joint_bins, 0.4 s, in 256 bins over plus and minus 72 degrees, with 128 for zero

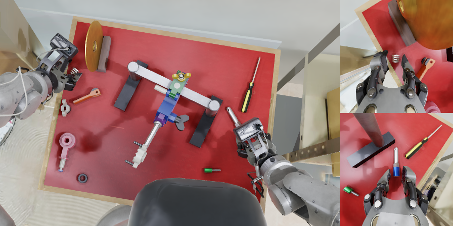R joints -31 -25 -15 -114 -26 25 0, 361 -154 21, 62 46 -63, 60 -80 0, 31. L joints -14 -41 65 -85 -11 -4 7, 469 343 21, 51 -29 -81, -50 -87 -1, 34. Camera 179 26 1255, 16 2 -99, 13 -99 0

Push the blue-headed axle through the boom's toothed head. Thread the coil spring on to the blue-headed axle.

128 128 128 128 128 128 128 59 128 128 128 128 128 128 128 62
